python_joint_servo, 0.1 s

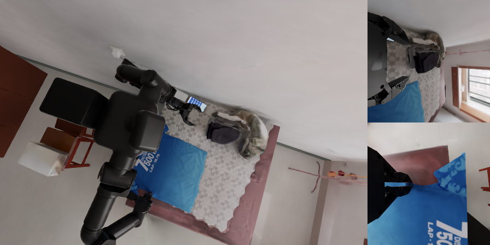R joints 25 -82 31 -109 81 -27 28, 110 -420 34, 0 0 -100, 6 100 0, 9. L joints 58 11 4 -141 7 22 -1, 267 232 195, 81 -10 -58, -13 -99 -2, 103. Camera 241 -42 1406, -6 17 -98, 94 34 1
right.servo_j([0.439, -1.428, 0.549, -1.898, 1.417, -0.476, 0.488])
right.gripper.move(0.009)
left.servo_j([1.016, 0.186, 0.076, -2.467, 0.117, 0.381, -0.025])
left.gripper.move(0.103)

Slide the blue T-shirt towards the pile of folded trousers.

right.servo_j([0.437, -1.424, 0.549, -1.900, 1.415, -0.482, 0.503])
right.gripper.move(0.039)
